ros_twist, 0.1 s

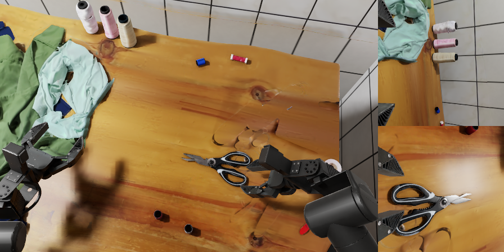R 420 -187 54, 13 55 -82, 97 -23 0, 58. L 480 337 125, 94 -24 -26, -25 -97 -3, 108. Camera 150 -49 949, 41 5 -91, 12 -99 0

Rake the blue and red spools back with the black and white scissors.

right_twist: {linear: {x: 0.000, y: 0.000, z: 0.000}, angular: {x: 0.00, y: 0.00, z: 0.00}}
right_gripper: {position: 0.060}
left_twist: {linear: {x: 0.000, y: 0.000, z: 0.000}, angular: {x: 0.00, y: 0.00, z: 0.00}}
left_gripper: {position: 0.108}
